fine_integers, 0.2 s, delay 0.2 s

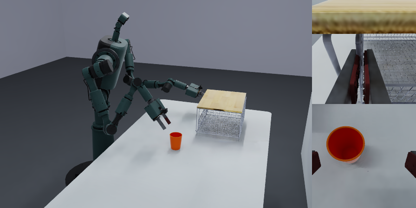R 504 -482 150, 57 -24 -78, -29 -95 9, 85. L 790 18 147, 92 -28 -29, -29 -96 0, 3. Base. Camera 494 -2087 855, -3 94 -34, 100 3 0
50360,-48184,15030,27875,-3693,9399,8513,79012,1821,14708,23646,-3574,17554,296,0,0,0

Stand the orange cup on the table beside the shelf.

50360,-48184,15030,27877,-3675,9421,8588,79178,1829,14707,23654,-3589,17560,0,-2,0,5
